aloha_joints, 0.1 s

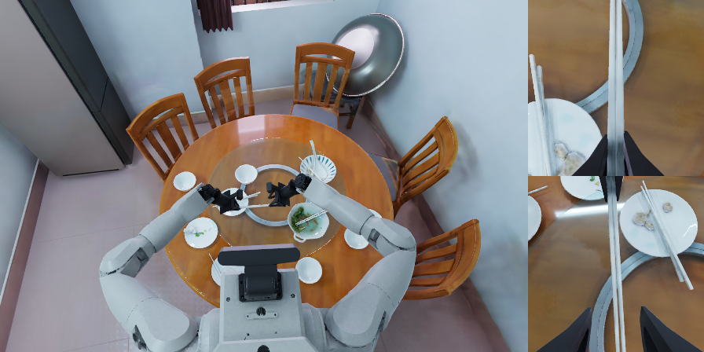R joints -59 -45 78 85 -32 -20 52, 615 -73 199, 1 67 -74, 100 -2 -1, 39. L joints 51 44 -71 -84 23 23 53, 610 86 160, 3 -61 -79, -100 -5 0, 11. Camera -82 3 1459, 56 -3 -83, -6 -100 0
[0.892, 0.761, -1.232, -1.467, 0.401, 0.400, 0.925, 0.12, -1.030, -0.783, 1.361, 1.477, -0.565, -0.341, 0.907, 0.43]

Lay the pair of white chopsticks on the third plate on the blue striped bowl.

[0.904, 0.748, -1.238, -1.453, 0.393, 0.389, 0.940, 0.00, -1.027, -0.776, 1.364, 1.476, -0.566, -0.340, 0.903, 0.45]
